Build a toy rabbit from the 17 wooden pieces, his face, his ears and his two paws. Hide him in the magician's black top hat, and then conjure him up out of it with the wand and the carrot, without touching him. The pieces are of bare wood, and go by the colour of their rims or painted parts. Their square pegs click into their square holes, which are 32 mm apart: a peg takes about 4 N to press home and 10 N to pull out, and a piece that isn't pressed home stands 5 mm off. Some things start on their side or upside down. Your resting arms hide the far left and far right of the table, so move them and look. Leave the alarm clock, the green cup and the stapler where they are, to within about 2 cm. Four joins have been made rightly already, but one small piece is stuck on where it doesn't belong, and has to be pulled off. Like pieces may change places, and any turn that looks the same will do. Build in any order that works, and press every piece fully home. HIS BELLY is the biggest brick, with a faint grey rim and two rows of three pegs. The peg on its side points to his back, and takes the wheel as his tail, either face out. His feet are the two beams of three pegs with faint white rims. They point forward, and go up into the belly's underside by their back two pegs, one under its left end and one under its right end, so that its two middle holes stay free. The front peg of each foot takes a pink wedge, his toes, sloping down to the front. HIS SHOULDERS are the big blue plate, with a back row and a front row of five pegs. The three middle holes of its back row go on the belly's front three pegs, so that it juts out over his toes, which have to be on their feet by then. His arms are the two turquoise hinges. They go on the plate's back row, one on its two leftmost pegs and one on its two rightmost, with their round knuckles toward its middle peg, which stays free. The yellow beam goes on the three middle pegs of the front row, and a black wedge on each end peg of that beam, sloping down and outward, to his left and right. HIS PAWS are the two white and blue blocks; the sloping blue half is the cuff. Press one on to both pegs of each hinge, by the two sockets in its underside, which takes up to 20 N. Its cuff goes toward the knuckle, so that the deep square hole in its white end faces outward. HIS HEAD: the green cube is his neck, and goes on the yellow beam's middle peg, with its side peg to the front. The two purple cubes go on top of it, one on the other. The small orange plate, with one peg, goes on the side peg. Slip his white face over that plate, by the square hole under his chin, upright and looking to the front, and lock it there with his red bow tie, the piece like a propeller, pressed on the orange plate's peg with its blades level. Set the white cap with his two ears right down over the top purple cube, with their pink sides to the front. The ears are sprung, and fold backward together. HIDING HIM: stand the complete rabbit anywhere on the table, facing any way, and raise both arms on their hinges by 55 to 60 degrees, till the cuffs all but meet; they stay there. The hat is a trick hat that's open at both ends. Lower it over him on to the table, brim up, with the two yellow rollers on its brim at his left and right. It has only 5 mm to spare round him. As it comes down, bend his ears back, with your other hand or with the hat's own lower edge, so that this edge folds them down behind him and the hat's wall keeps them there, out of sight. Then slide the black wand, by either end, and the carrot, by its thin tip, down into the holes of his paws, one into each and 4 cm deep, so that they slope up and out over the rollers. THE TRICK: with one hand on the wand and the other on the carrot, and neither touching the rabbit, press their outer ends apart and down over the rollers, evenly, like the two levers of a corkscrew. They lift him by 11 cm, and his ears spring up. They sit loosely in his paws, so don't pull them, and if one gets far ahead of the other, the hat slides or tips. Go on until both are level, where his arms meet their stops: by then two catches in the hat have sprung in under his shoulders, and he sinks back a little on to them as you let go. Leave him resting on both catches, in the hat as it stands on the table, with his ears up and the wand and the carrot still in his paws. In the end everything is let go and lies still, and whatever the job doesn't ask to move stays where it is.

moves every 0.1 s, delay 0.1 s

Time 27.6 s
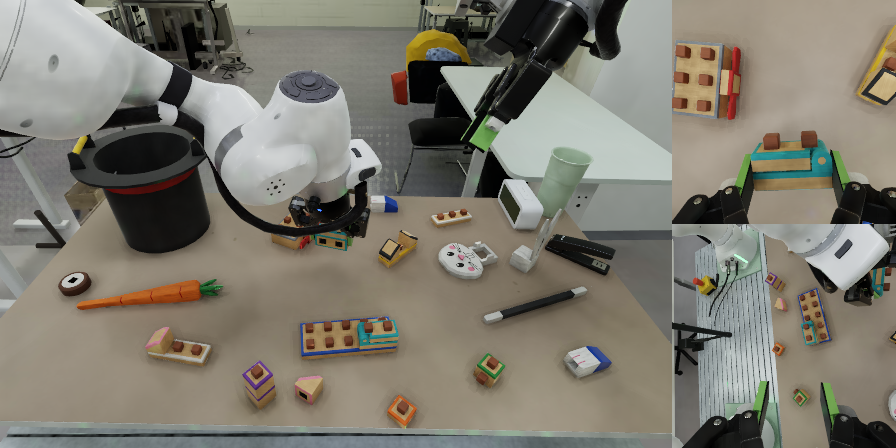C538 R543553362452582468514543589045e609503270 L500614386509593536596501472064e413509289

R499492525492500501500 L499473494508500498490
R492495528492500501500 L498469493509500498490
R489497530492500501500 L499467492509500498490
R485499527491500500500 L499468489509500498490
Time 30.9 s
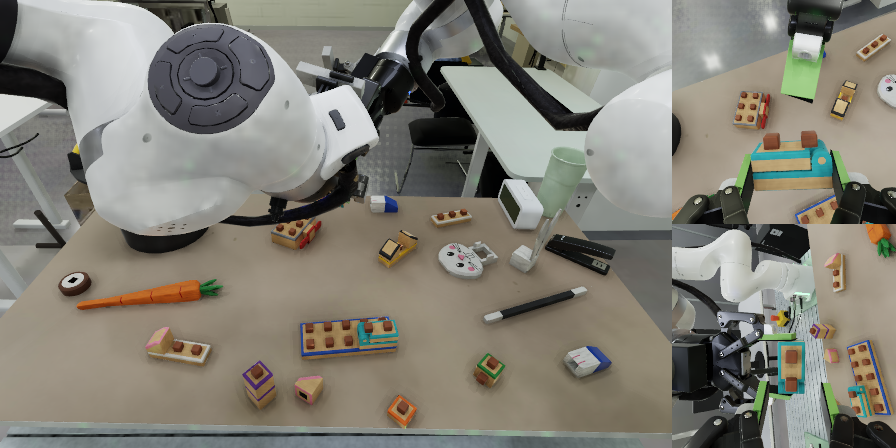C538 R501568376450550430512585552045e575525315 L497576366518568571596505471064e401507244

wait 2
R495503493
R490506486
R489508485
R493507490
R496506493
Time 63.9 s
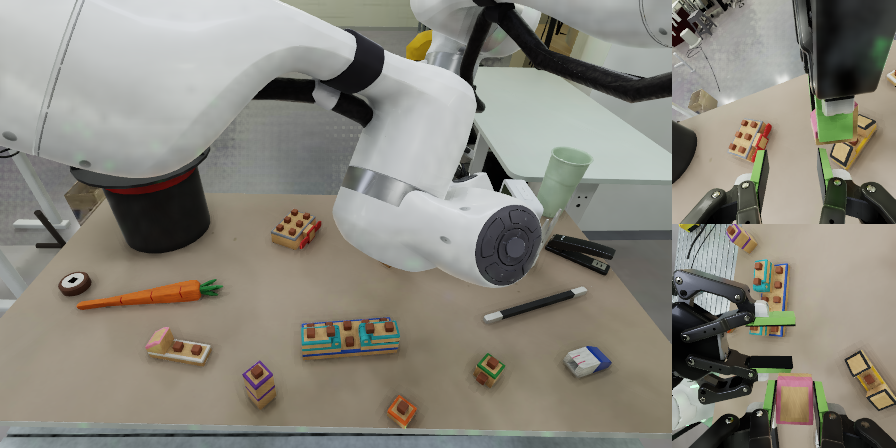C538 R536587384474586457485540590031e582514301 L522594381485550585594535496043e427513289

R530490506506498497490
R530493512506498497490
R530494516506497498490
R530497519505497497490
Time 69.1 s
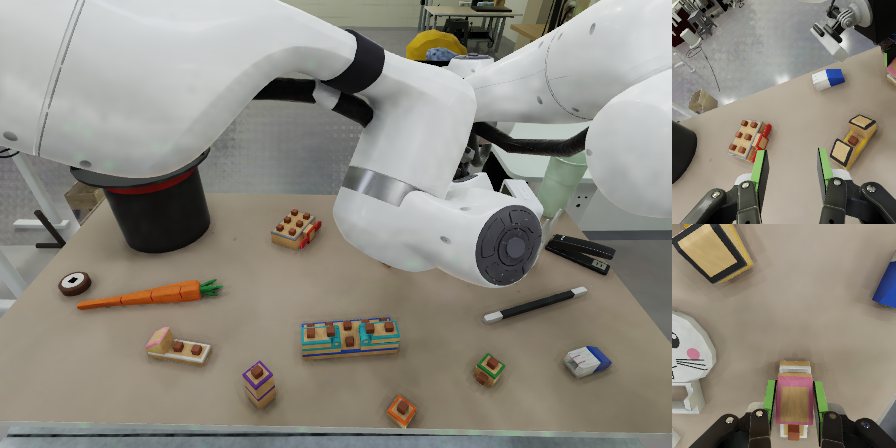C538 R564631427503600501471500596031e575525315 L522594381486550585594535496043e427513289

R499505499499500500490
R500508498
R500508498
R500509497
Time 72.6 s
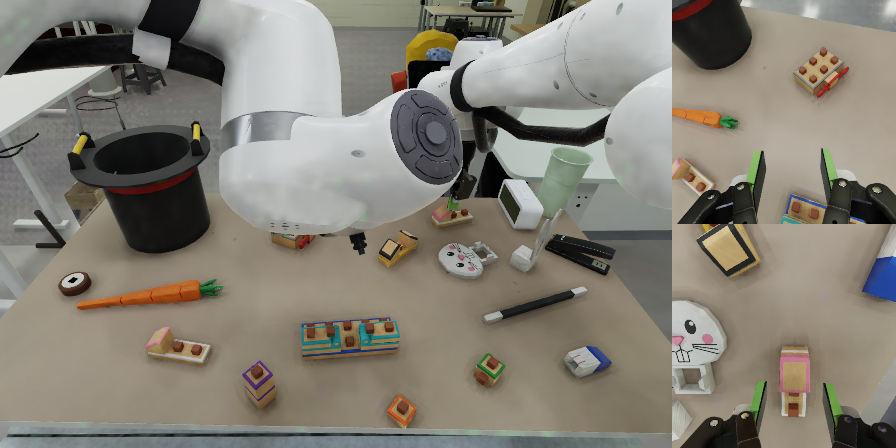C538 R565621427502600500471500596049e578522312 L485591363467573560590505544049e407504266

R521480500499500500500 L472507484497488494500
R521482501 L474507487497490496500
R516491500 L475507486497490496500
R512503500500500501500 L474509484497487495500
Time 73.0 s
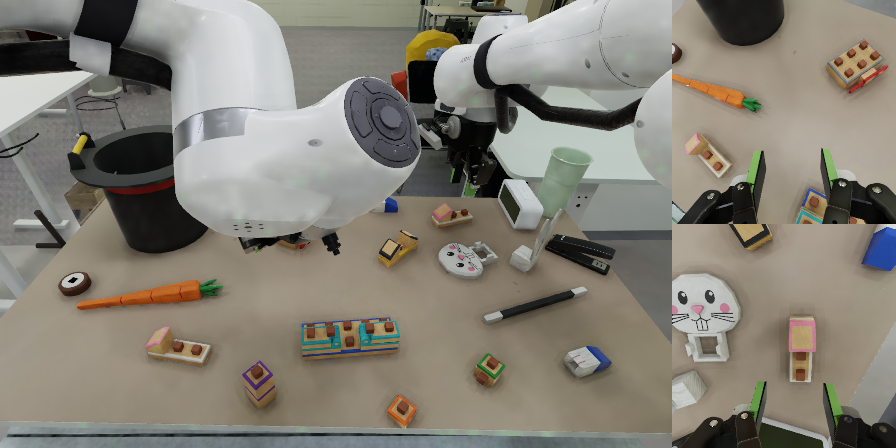C538 R573614427501600499471501596050e581520311 L474593357463577552582501558049e402504260

R512506500 L475508487497489496500
R507502501 L476508487498490496500
L474511484498487496500
R497500499 L475511487498489497500
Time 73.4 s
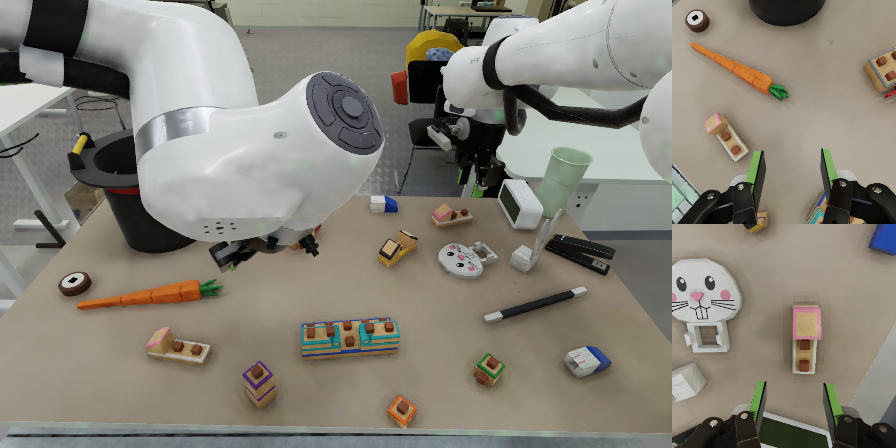C538 R576615427501600499471501596050e582520311 L463597351459581541569499572049e398504256

L477512487498489497500
L475514486498486496500
L477514487498489497500
L480515489498489498500
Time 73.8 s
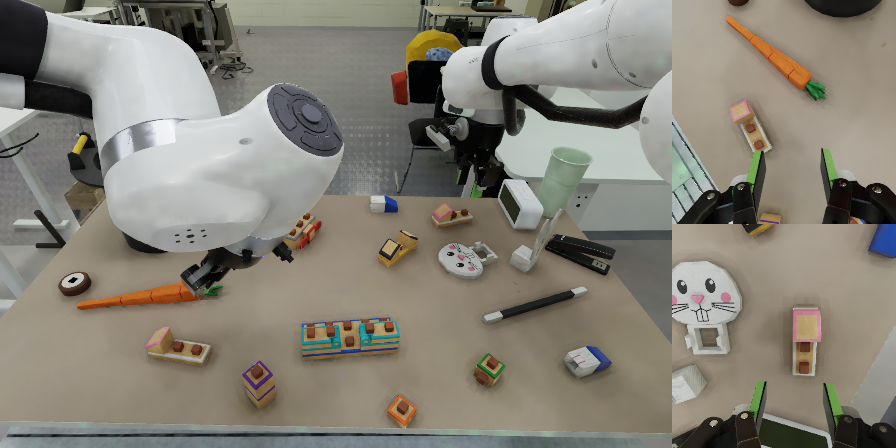C538 R576616427500600499471501596050e582520311 L453603347456584531555498583049e396505252

L479519487499486498500
L481519490498488498500
L483521491499489498500
L483520490499488499500
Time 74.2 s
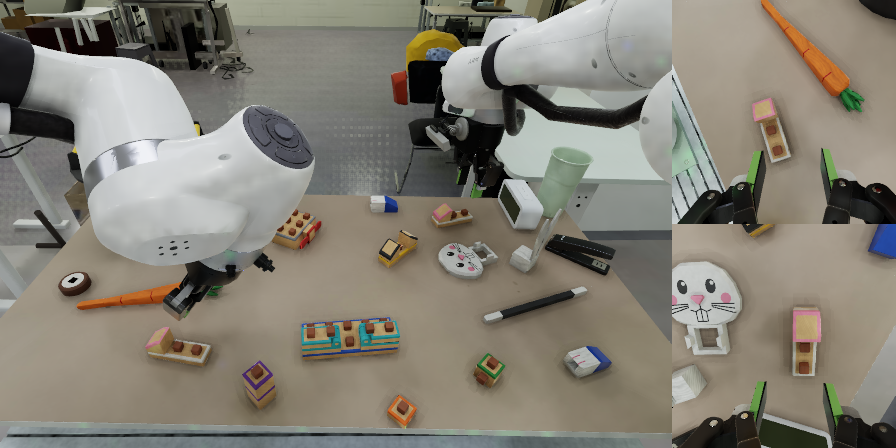C538 R576616427500600499471501596050e582520311 L445610342453586521539499592049e396505252

L483522490498489499500
L493512496499494499500
L495509499500496499500
L494510498500496500500
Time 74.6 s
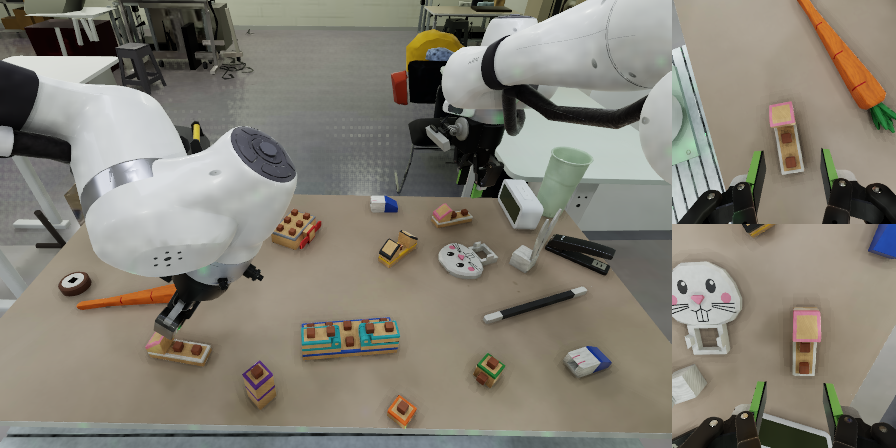C538 R576616427500600499471501596050e582520311 L440616340451586514528500596049e397505253

L492513498499495500500
L494511499500496499500
L496508499500497499500
L495507498
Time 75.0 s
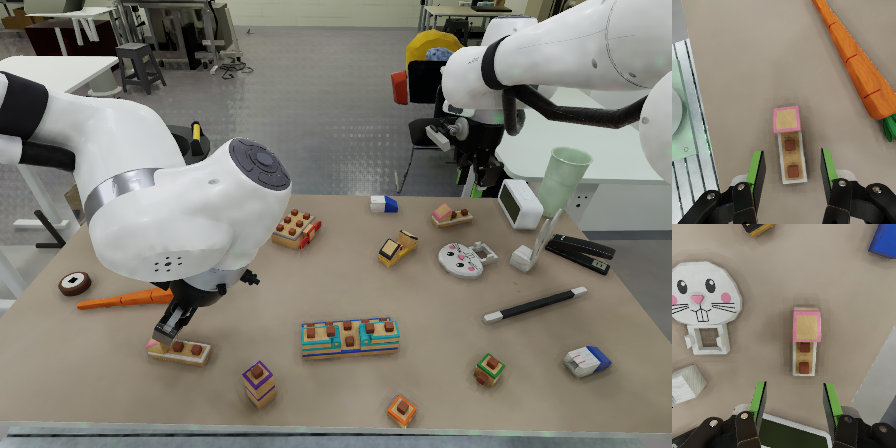C538 R576616427500600499471501596050e582520311 L437620339450586511522500597049e398504254

L496507499500498500500
L496507499500497499500
L496507499499497499500
L497505500
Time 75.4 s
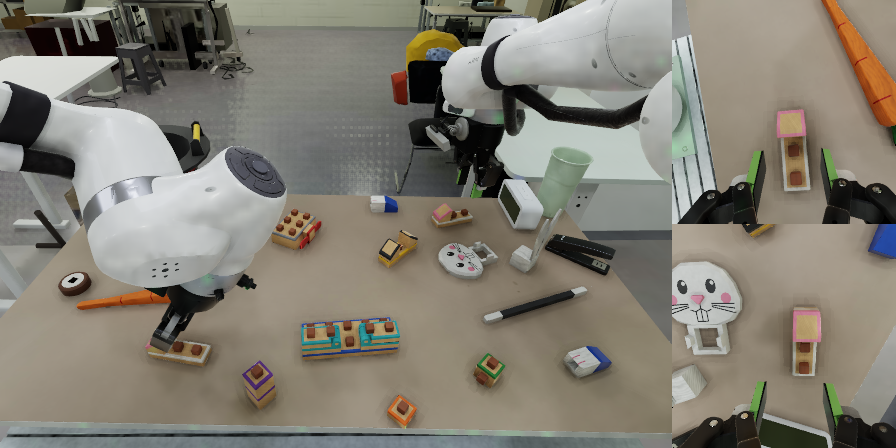C538 R576616427500600499471501596050e582520311 L436622339450586509519501598049e398504255

L499502500
hold
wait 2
R488502500 L496508501
R477504501 L492516502
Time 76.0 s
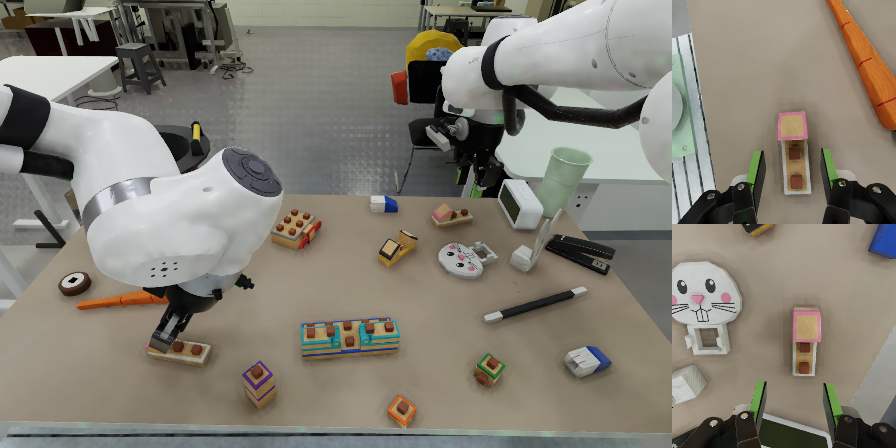C538 R575616427500600499471501596050e581520311 L435624339450586508518501598049e398504256

R472514501 L491517502
R476523502 L494512502
R489517502 L493511502
R497505502 L490517503
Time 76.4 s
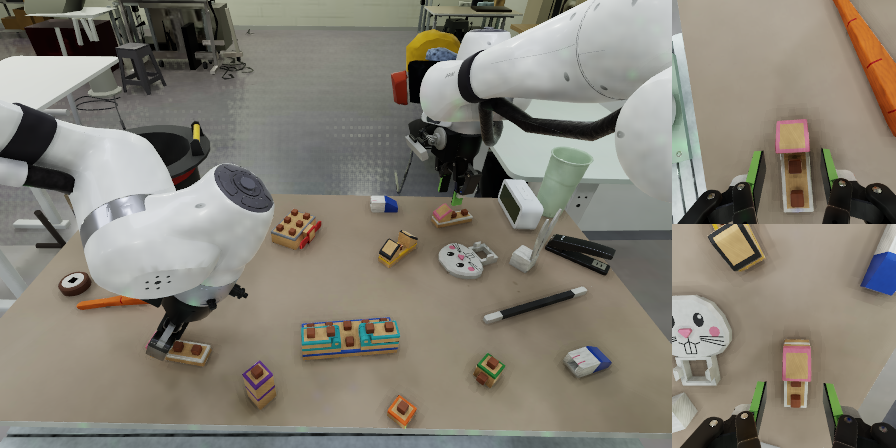C538 R565623427501600499471501596050e579522313 L432629339450586508519501598049e399504258

R502496500 L490518503
R501498499 L493513503
L496507501
L497506501
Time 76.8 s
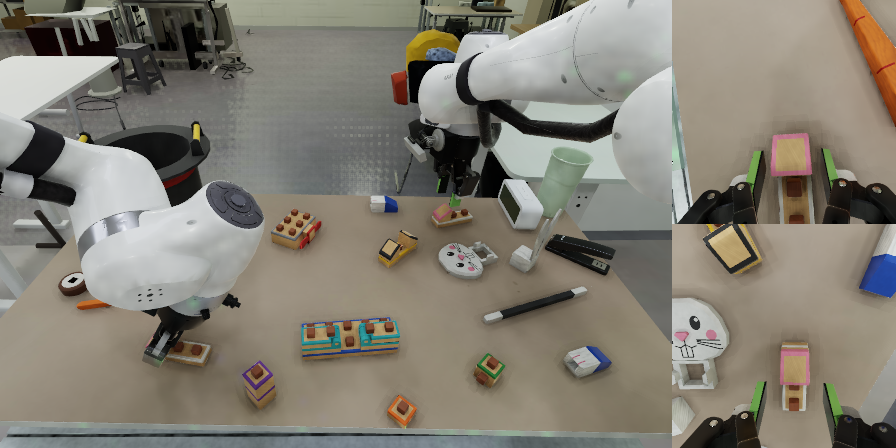C538 R565622427500600500471501596050e579522313 L429635340450586508519501598049e401504260

L498504501501500500460
L499501501501500500460
L500500500500500500460
L500500500500500500463
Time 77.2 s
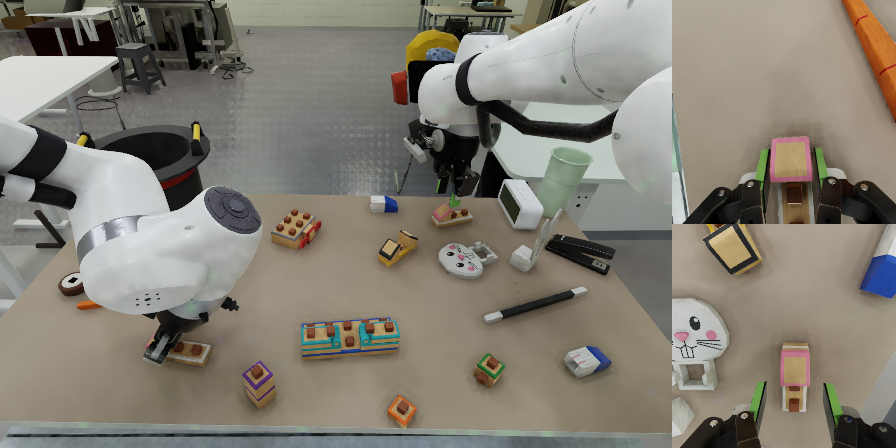C538 R565622427500600500471501596050e578522313 L428636340450586509518501598031e401504260

L500500500500500500468
L500500500500500500469
L500500500500500500469
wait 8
L500496500
L500492500
L500486500
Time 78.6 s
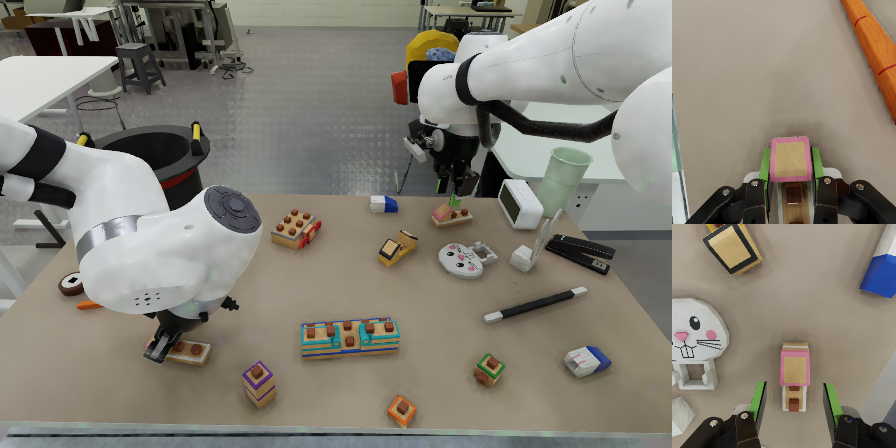C538 R565622427500600499471501596050e579522313 L428635340451586509519501598031e400504259

L500485499
L500487499
L500490499
L500492499
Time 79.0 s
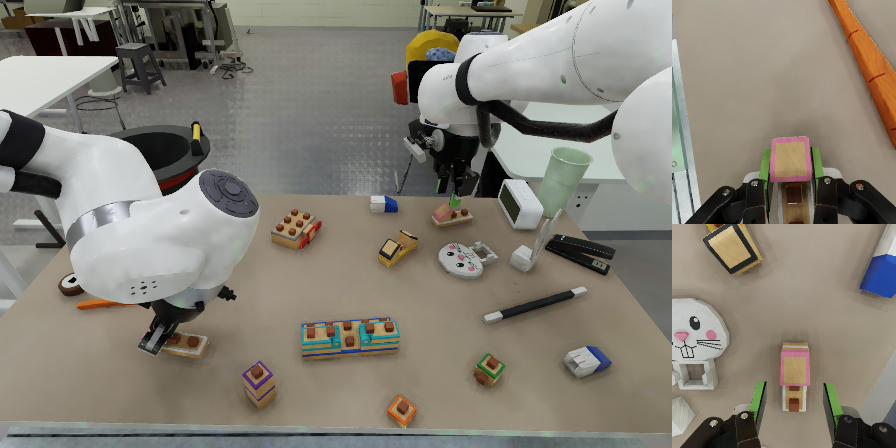C538 R565622427500600499471501596050e579522313 L428629340450586509519500598031e398504255

L500492499
L500492499
L500492500
L501493500
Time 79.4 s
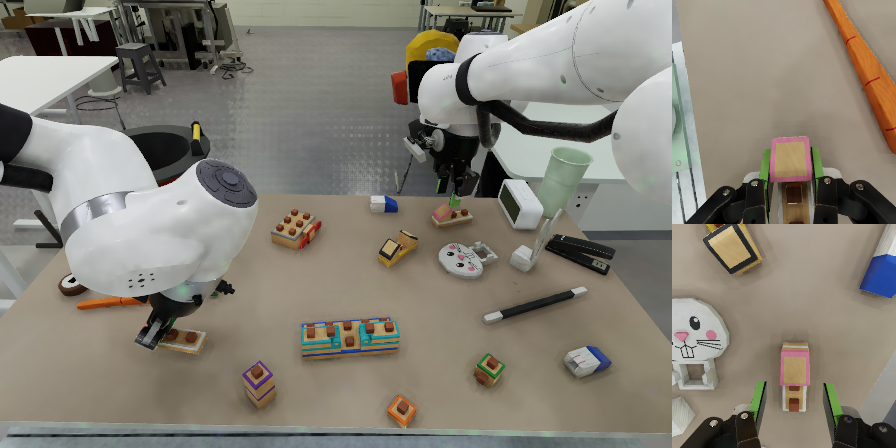C538 R565622427500600499471501596050e579522313 L428626340450586509519500598031e398505254

L501496499
L500498499
hold
hold
